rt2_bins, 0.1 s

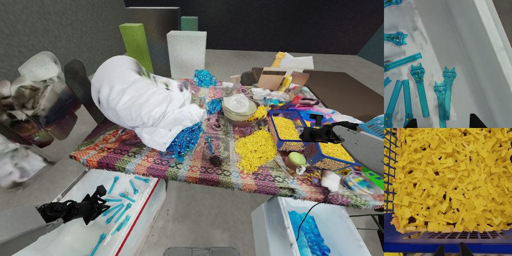R 611 -533 179, 57 -10 -81, -19 -98 -1, 10. L 326 481 1, 35 -31 -88, -66 -75 0, 35. Base. Camera 161 59 715, 69 0 -72, 0 -100 0

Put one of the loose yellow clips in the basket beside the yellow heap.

0 135 126 126 128 130 128 255 128 128 128 128 128 128 154 128 128 128
